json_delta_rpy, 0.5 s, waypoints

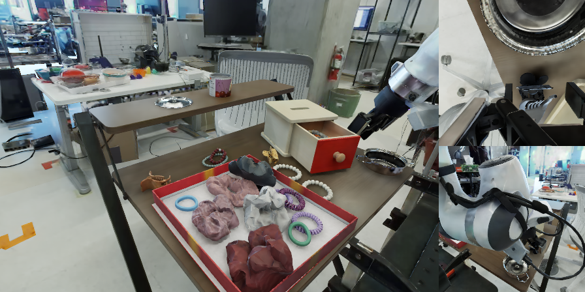R 548 -275 47, 43 -6 -90, 17 99 2, 62. Camera 278 428 336, 69 -55 -46, -61 -79 4

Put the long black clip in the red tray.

{"arm": {"position": {"x": 10.4, "y": -2.9, "z": -16.0}, "rotation": {"roll": -0.9, "pitch": 0.2, "yaw": 0.5}}}
